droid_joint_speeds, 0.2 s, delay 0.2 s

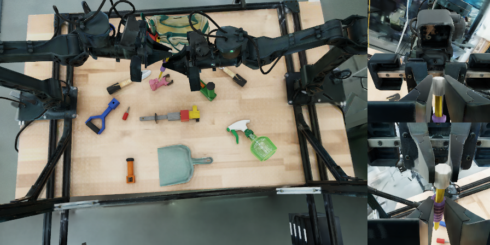R joints -1 90 59 24 -2 22, 6 41 291, -1 99 -12, 93 -4 -38, 9. L joints 11 71 51 13 16 -20, 21 37 327, -10 -99 -11, -93 5 38, 10. Camera -319 11 986, 22 -1 -98, -6 -100 -1

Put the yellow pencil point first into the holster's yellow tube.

[0.00, 0.00, 0.00, 0.00, 0.00, 0.00, 1.00, 0.00, 0.00, 0.00, 0.00, 0.00, 0.00, 0.71]
